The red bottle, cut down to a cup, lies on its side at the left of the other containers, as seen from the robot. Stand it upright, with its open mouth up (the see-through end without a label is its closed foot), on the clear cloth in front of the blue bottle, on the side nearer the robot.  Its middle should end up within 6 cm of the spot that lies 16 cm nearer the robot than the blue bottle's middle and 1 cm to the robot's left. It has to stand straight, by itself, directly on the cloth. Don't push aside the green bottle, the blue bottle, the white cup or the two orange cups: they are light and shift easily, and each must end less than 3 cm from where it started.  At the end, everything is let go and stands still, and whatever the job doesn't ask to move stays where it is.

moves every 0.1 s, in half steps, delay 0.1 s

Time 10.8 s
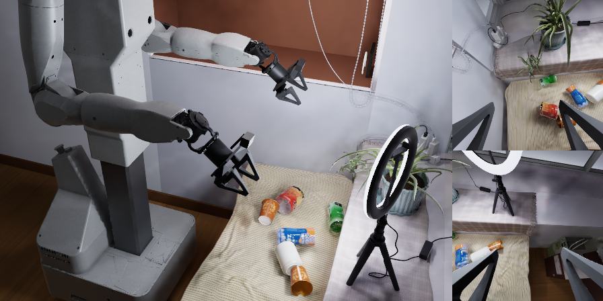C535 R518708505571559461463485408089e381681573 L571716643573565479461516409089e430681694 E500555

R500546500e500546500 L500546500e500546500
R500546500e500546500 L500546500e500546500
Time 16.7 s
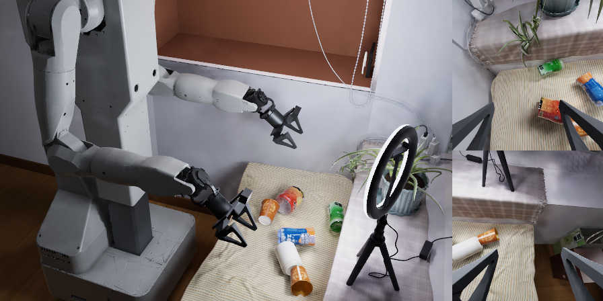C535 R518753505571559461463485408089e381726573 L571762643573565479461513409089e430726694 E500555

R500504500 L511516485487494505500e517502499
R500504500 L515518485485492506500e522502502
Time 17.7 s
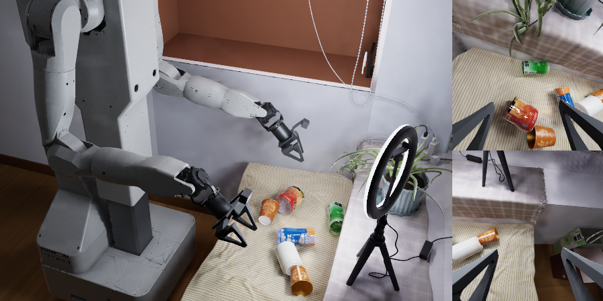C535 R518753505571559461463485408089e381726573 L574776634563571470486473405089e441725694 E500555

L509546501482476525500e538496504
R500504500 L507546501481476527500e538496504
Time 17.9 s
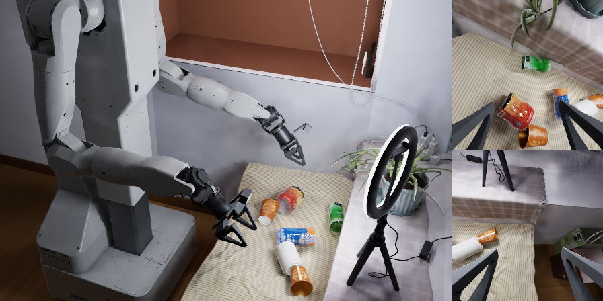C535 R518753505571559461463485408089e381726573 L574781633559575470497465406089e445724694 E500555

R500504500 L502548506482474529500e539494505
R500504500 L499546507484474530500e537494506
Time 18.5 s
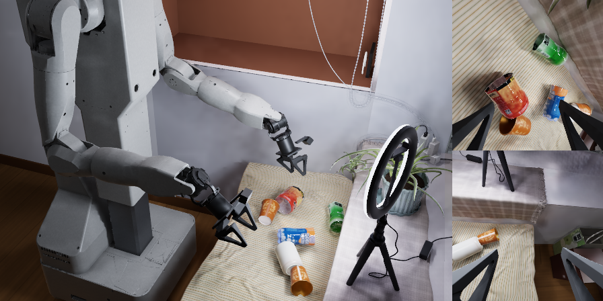C535 R518753505571559461463485408089e381726573 L571795633538587468536454419089e455722695 E500555

R500504500 L488530507491478530500e532494504
R500504500 L488524507491480530500e529494503
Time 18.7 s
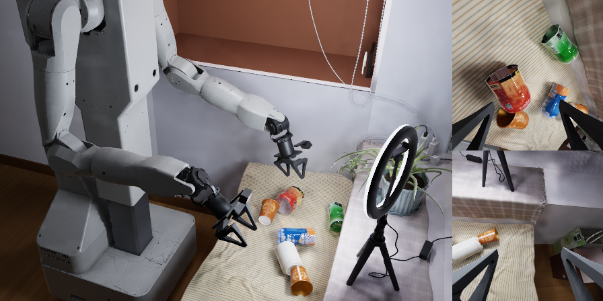C535 R518753505571559461463485408089e381726573 L569798633530590467548456424089e458721695 E500555

L486522508491484530500e528494504
R498504501 L487518505493486525500e526494504
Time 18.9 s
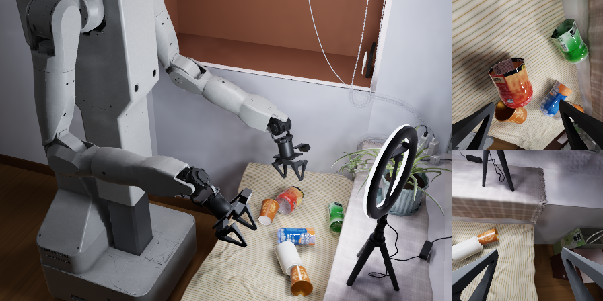C535 R518753505571559461463485408089e381726573 L566801633522591465558459429089e460720696 E500555

R500504500 L492514506494486522500e521496504
L491512504495488519500e519496503
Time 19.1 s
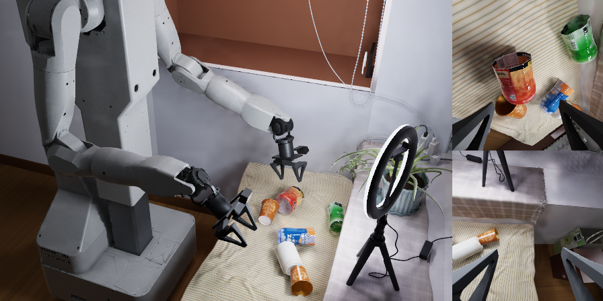C535 R518753505571559461463485408089e381726573 L564802633515592463564463433089e462719696 E500555

L493508505495492515500e514498503
R500504500 L495506504498494510500e512500502
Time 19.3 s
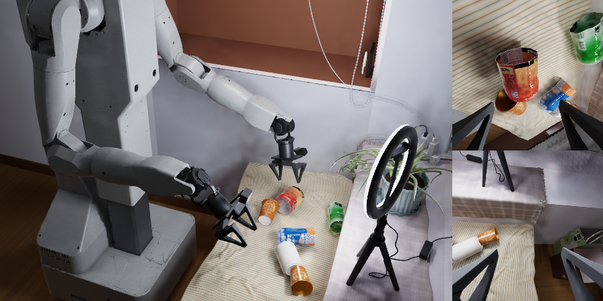C535 R518753505571559461463485408089e381726573 L563803633510592462569466436089e464719696 E500555

L498506505499496507500e507500501
R500504500 L502504504e507502501
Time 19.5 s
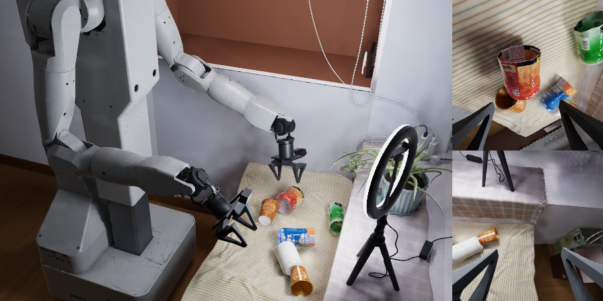C535 R518753505571559461463485408089e381726573 L562803633508592461572467438089e464718696 E500555

L503502503
L503502503
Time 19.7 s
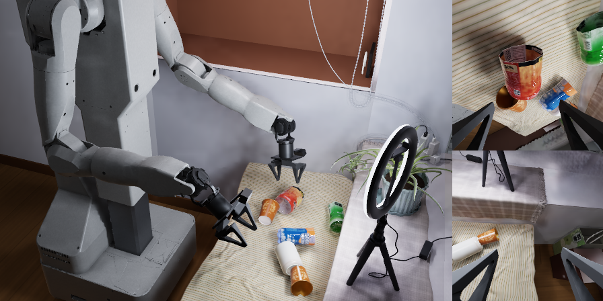C535 R518753505571559461463485408089e381726573 L562803633507592461572468439089e465718696 E500555

R500504500 L503502503
R500504500 L503502503
R500504500 L503504501
hold
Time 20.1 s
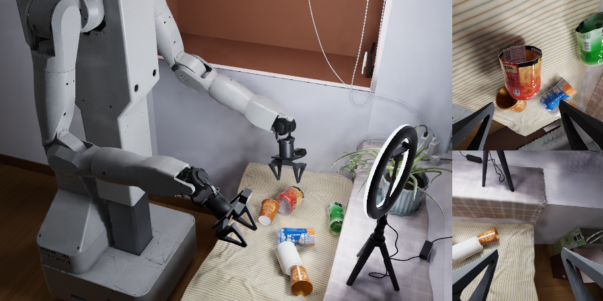C535 R518753505571559461463485408089e381726573 L563803633507592461572468438089e465718696 E500555

R500504500
hold
R500504500
hold
R498504501
R498504501
R500504500
L499526498
L500550496500498500500
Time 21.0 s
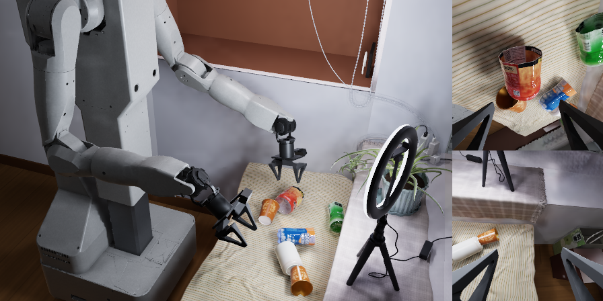C535 R518753505571559461463485408089e381726573 L563804633507592461572468439089e465718696 E500555

L501562493502496499500
L501562487500496500500
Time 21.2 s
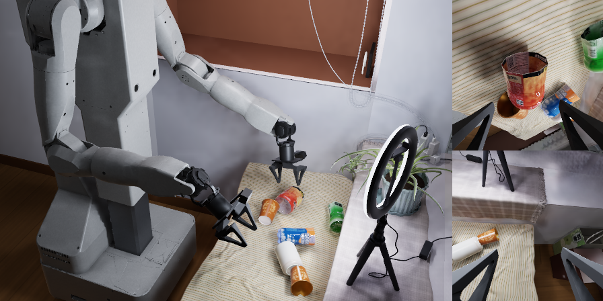C535 R518753505571559461463485408089e381726573 L563809635508592462573469439089e467718695 E500555

L499536483
R500504500 L505530485
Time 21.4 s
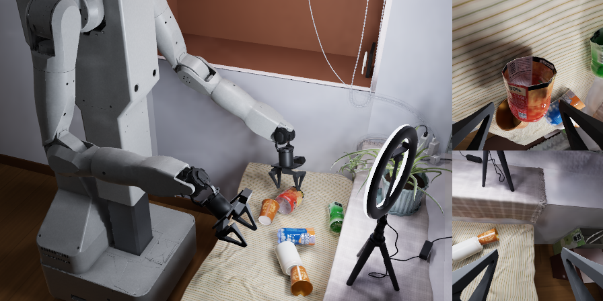C535 R518753505571559461463485408089e381726573 L563815634508592462574469441089e468717691 E500555

R500504500 L510532487
L512528493
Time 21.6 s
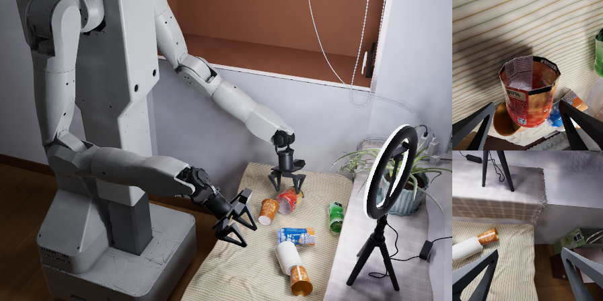C535 R518753505571559461463485408089e381726573 L564818633508592462574469441089e470717689 E500555

L506524489
L503524486
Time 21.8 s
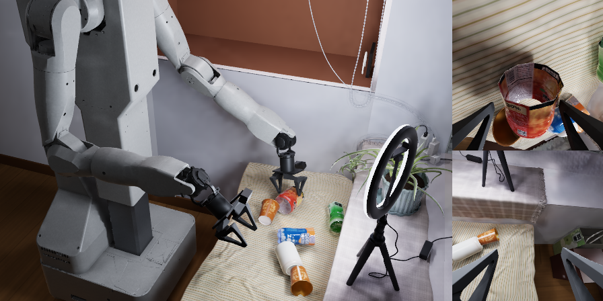C535 R518753505571559461463485408089e381726573 L565820633509592462574469441089e472716687 E500555

L502522488
R500504500 L502514490
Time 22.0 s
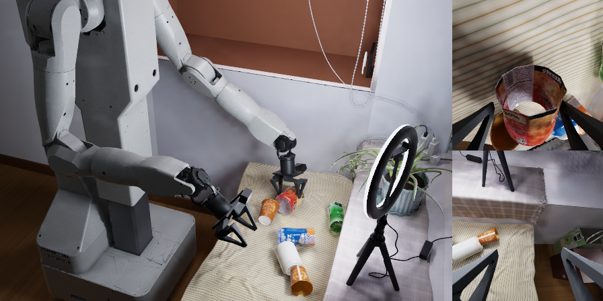C535 R518753505571559461463485408089e381726573 L565822632509592462574469441089e474715685 E500555

R500504500 L503512492
R500504500 L502514490
